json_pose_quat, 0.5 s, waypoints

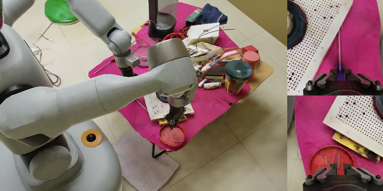R 484 -200 37, 0 1 -100, 99 14 0, 14. L 452 47 16, 3 -27 -96, -100 -9 0, 16. Camera 1 -663 1038, 37 52 -77, 82 -58 0
{"right": {"position": [0.484, -0.200, 0.037], "rotation": [0.003, -0.657, -0.754, -0.003], "gripper": 0.014}, "left": {"position": [0.452, 0.047, 0.016], "rotation": [0.091, 0.732, -0.668, 0.101], "gripper": 0.016}}

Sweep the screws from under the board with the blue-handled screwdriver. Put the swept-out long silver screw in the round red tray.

{"left": {"position": [0.407, 0.044, 0.015], "rotation": [0.080, 0.729, -0.675, 0.082], "gripper": 0.000}}
